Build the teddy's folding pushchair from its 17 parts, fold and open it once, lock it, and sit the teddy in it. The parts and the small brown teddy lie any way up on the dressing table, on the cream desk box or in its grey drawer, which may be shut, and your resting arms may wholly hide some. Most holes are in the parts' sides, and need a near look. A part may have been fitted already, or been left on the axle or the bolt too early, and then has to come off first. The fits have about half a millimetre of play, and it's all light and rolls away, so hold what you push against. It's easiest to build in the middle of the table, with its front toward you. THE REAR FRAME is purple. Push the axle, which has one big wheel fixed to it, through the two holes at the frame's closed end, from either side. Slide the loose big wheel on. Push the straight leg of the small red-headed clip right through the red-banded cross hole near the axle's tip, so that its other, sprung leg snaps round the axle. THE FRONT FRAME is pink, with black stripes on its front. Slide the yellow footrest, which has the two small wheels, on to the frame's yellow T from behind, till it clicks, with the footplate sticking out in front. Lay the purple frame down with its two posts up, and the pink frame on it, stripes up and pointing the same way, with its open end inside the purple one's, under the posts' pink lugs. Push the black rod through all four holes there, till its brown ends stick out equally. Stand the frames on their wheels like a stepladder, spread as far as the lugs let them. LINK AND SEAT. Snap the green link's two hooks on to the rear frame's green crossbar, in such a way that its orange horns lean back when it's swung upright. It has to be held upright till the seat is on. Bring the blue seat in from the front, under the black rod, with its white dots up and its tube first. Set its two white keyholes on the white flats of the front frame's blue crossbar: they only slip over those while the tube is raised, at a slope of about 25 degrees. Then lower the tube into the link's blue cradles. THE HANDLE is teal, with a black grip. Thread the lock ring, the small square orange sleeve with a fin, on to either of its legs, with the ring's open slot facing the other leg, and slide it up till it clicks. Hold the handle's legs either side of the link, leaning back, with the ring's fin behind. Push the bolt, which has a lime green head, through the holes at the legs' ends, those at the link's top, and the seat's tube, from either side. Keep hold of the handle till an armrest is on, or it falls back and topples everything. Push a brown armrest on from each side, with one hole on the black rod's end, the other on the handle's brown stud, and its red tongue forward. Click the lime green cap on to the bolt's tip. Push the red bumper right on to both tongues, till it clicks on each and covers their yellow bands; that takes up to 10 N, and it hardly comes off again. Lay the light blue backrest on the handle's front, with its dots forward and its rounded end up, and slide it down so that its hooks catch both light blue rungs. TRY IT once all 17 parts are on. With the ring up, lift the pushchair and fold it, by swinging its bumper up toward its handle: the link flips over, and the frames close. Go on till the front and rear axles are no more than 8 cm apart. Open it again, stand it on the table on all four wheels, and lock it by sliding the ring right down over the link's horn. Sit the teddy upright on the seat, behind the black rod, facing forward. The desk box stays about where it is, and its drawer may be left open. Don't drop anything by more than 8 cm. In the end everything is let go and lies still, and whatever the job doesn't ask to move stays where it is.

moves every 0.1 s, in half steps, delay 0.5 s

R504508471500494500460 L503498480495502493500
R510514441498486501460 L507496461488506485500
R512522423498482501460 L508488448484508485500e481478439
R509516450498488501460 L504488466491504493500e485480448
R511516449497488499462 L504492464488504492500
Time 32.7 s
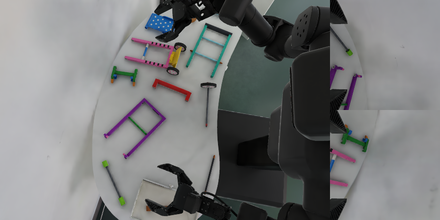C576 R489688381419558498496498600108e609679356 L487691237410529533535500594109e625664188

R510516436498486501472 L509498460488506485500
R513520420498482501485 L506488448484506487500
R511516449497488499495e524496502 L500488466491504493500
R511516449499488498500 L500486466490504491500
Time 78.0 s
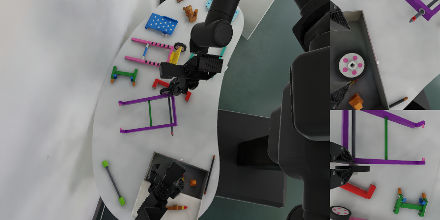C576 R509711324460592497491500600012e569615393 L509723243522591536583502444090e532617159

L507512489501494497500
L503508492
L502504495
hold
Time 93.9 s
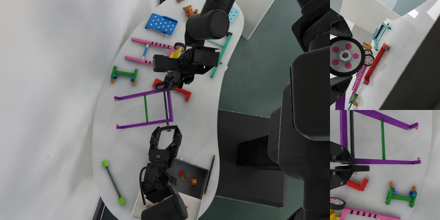C576 R504702326460592499493498600013e569610394 L508711287520538591410544502072e520626174

R507500480 L501486515
R507500480 L501486515504500500509
R507500480 L501486515
R507500480 L501486515
R503498492 L505494507
R502498493 L505494507
R502500493 L505494507
R502500495 L505494507
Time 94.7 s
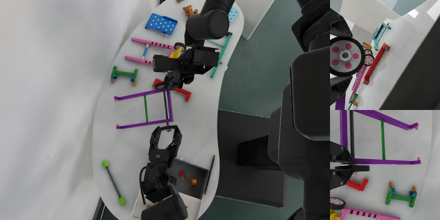C576 R505702325461592498492499600013e569610394 L507711288519537591410544501072e520626175

R502500495 L505494509
R502500495 L505494509
R502500495 L505494509
R502500495 L505494509
R502500495 L505494507
R502500495 L505494507
R502500495 L507494508
R502500495 L507494508
R502500495 L505494509
R502500495 L505494509
R502500495 L505494507
R502500495 L507494506502502499516
R502500495 L507494508502502499516
R502500495 L505494507502502499513
R503500497 L499496503502500499505
R505502496
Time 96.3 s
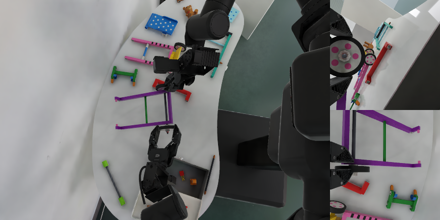C576 R505702324461592497491500600013e569610393 L507710288519537591410543501072e520626175

R506502498
R504502499
R504502499
R504502499
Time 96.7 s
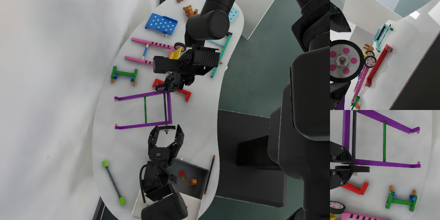C576 R505701324461592497491500600013e568610393 L508710289520536591410544503088e520626175

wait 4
L496494489
L495490474
L492488469
R493500511 L497494469
R490498512 L502500471
R493498509 L503502475
R494498507 L505504479
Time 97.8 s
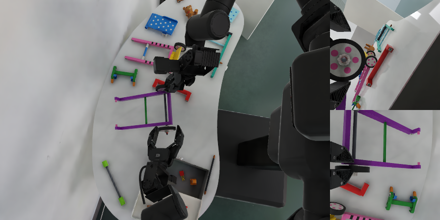C576 R506702323461592495490501599013e568610393 L507708288520535592410544503089e520626174

R497498503 L503504480
R497500503 L503504480
L503504480
L505506485
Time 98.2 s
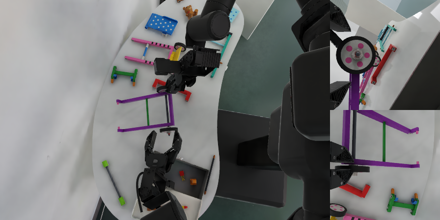C576 R506702323462592495490501599013e568610393 L505705283519534592410543503089e522624171

L507508491
L508508493
L508508493
L508510493
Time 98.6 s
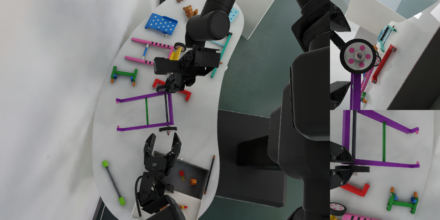C576 R506702323461592496490500600013e568610393 L504704281519534592410543503089e523623169

L508510493
L505506496
L503504497
hold
hold
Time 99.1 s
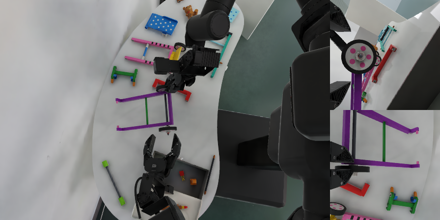C576 R505702323461592496490500600013e568610393 L504704280519534592410543503089e524623168

hold
hold
R506514500499502503490 L511508472488498507460
R512530498500502504490 L522516445475496514460
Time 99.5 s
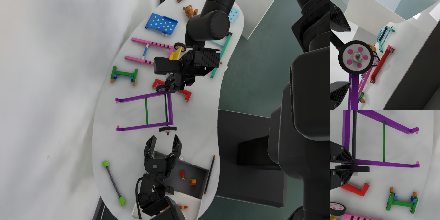C576 R505702323461592496490500600013e568610393 L505705279520535591410544503089e524622168

R521530494 L517506455481496512460
R521532494500498500490 L519502459483498511473
R518532496500498504490 L522510445476498516485
R519530495 L517506455481496512493
R521530494498500501490 L517502459483496511500
R518534496500500504490 L523510447476496516500
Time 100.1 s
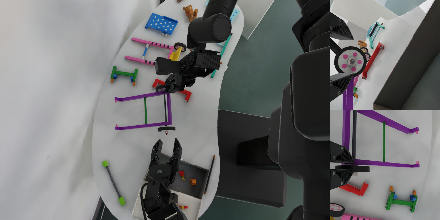C576 R506705324459591496492500600013e569612394 L508708272516546587408539497057e529619163

R522530496 L518508457481496512500
R524532495500498500490 L517504461483498511500
R517532494500498504490 L520510445475498514500
R521532494 L519506459483496511500
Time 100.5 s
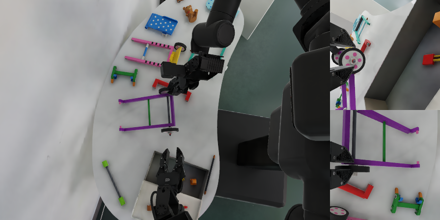C576 R508710323456590496491500600013e570616394 L512710262510560580405530490037e537615155

R519530495 L516502464485496510500
R513526495499500503490 L517508455479496512500
R513528495 L517506459481498512500
R513520495 L510500481491500505500
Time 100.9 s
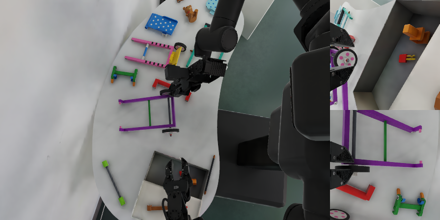C576 R510716323453588497491499600013e571619394 L516713251503573568403519484037e547614149

R507512497 L506500483493498505500
R503506497 L507504478490498508500
R503508497 L507504480490498508500
R503508497 L509504484493500505500
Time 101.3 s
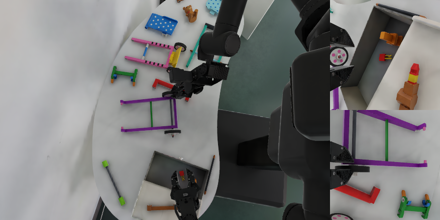C576 R512721323452587496492500600013e572623394 L520716242495582557403508479037e558617145

R503506497 L508502486494500502500
R505506496 L508502488494498502500
R503506497 L507502489495498504500
R503506497 L506504487494500502500
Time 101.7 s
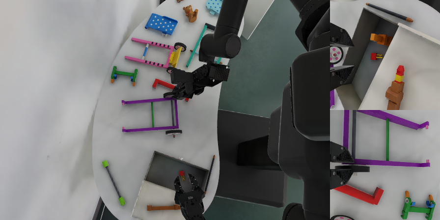C576 R513723323452587496492500600013e572624393 L522716237490586551402502478037e563618144

R503504497 L505504490494500502500
R503504497 L502500495
R503502497
R503502497
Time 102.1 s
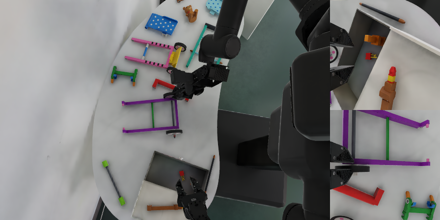C576 R513724323452587496492500600012e571624393 L523717234488587547403499477037e566619143

R503502497
R503502497
hold
hold
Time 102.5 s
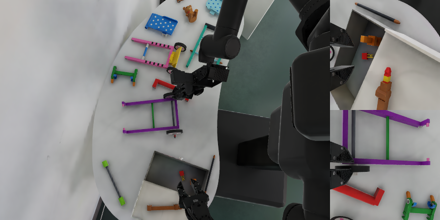C576 R513725323452587496492500600012e571625393 L524717232487589544403497477037e567619143

hold
L495520510
L493540522
L495554521497502497500
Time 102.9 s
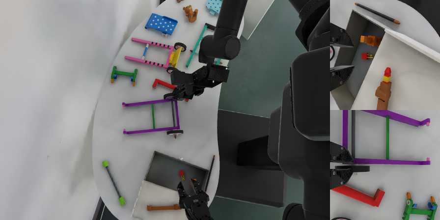C576 R514725323452588496491500600012e571625393 L524717232487589544403497477037e566619144

L498552518
L499534509
L501530508
L498528511497500499500
L499528509
L497522508
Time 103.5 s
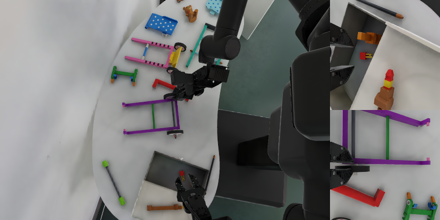C576 R514725322452588496491500600012e571625393 L522724237486589544403496477037e553616147

L497516503
L497512503
L497512503
L498514505
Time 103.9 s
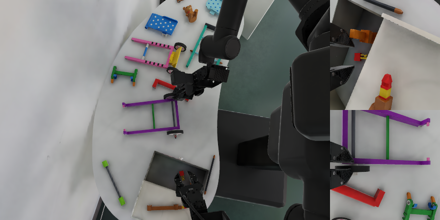C576 R514725322452588496491500600012e571625393 L522730240487589543402497478037e542615152

L498514505
L497510503
L496508501
L496506501498500501464
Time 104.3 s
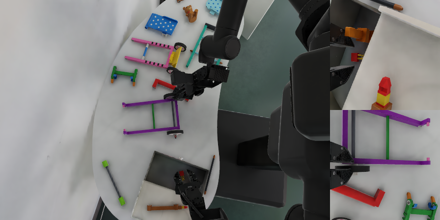C576 R514725322452588496491500600012e571625393 L522733241488589543402497478037e538616155

L497504499498500501464
L497500499500500500474
L499500498500500500484
L499502496500500500484
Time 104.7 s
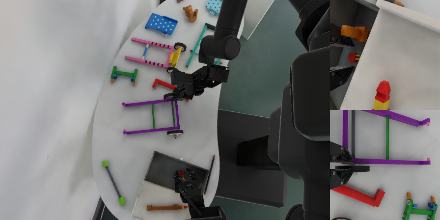C576 R514725322452588496491500600012e571625393 L522735242488589543402497478037e535617157

L497502497500500500484
hold
hold
hold
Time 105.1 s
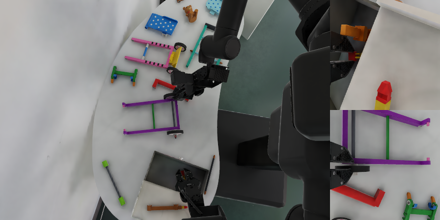C576 R514725322452588496491500600012e571625393 L522735242488590543402497479017e535617157

hold
hold
L497462499
L497422499
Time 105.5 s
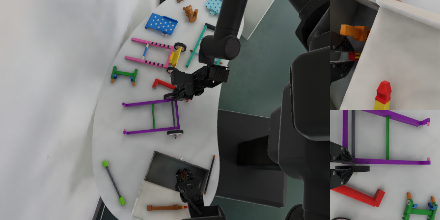C576 R514725322452588496491500600012e571625393 L522735242488589543402497479017e536616157

L477404517504512500490
L449410524505524502490
L425436522504526505490
L424460520503526503490
L427474517503526501490
L428482519504524500490
L426488519503522501490
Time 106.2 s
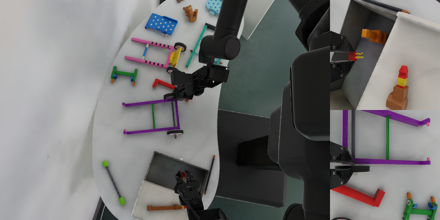C576 R514725322452588496491500600012e571625393 L520723241492590543401499484017e540612153

L427494517502522499490
L454496513502516499490
L455504511502516499490
L448508515501522497490
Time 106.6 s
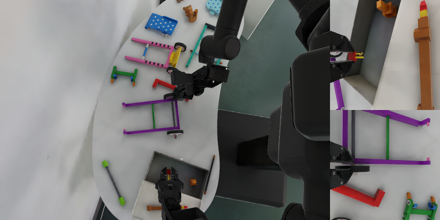C576 R514725322452588496491500600012e571625393 L505715245500589546400499503017e535607157

L429510516502524499490
L456508513502514499490
L459520511502514499490
L454530515503524497490
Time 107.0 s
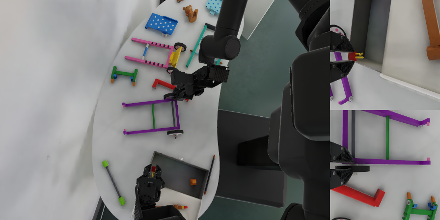C576 R514725322452588496491500600012e571625393 L492714247506588547401499516017e527605164

L442538516502526499490e454538575
L465530509502516499490e470526552
L479534506499512498490
L481540505501512497490
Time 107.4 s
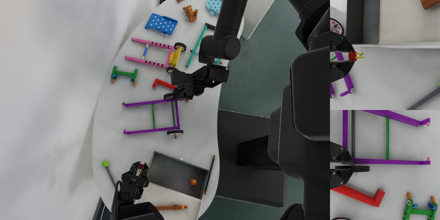C576 R514725322452588496491500600012e571625393 L481716249513588546404499529017e520607172

L483540511501512497490
L485534506501510497490
L494520507502506499490
L502520506
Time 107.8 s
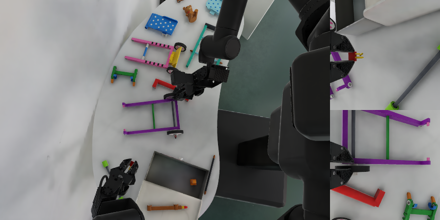C576 R514725322452588496491500600012e571625393 L471721251520587545409499542017e513612183

L507520506
L507520506
L507518506
L507516506
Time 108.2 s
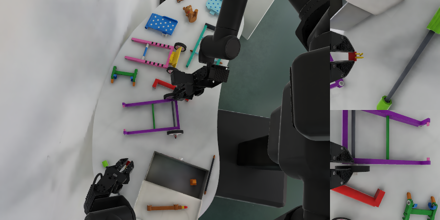C576 R514725322452588496491500600012e571625393 L466728252524587544412499548017e510620191

L507516506
L507516506
L507510508
L507504508
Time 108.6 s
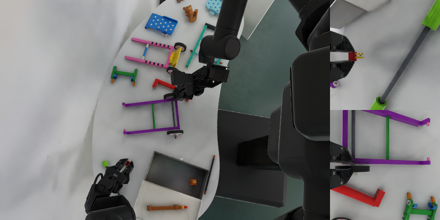C576 R514725322452588496491500600012e571625393 L466731252523587544412499548017e510623192

L507500506
L507500506
L507500506
L506502504
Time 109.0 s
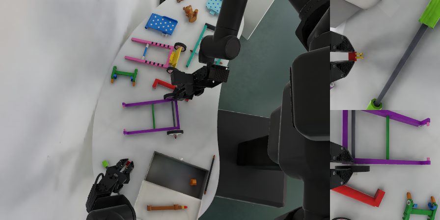C576 R514725322452588496491500600012e571625393 L466734252523587544412499548017e510625193

L506502504
L503500503
hold
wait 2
L500506500498502501490
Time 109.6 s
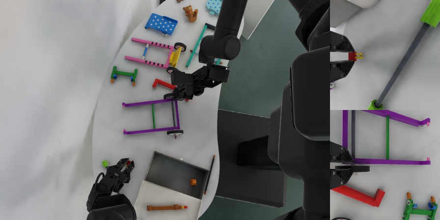C576 R514725322452588496491500600012e571625393 L467734252524586544413499548017e510626194

L500512500
L499516498496502501490
L501516497
L499510498
L500506496
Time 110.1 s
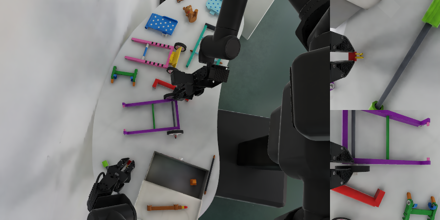C576 R514725322452588496491500600012e571625393 L467734253524586544413499549017e510626194

L499502496
hold
hold
L501502497498500501517
